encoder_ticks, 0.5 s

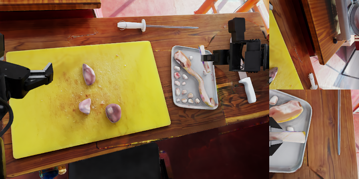R joints 140 -118 -124 -99 -102 46 -36, 452 -294 79, 38 11 -92, 12 -99 -6, 15. L joints 25 18 30 -152 15 70 -30, 356 323 218, 78 -23 -58, -27 -96 2, 107. Camera 142 185 705, 26 -25 -93, -6 -97 24
3637,707,636,919,884,2574,1637,15,2335,2253,2392,324,2221,2842,1708,107

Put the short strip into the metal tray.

3661,684,652,954,938,2547,1676,13,2335,2253,2392,324,2221,2842,1708,107
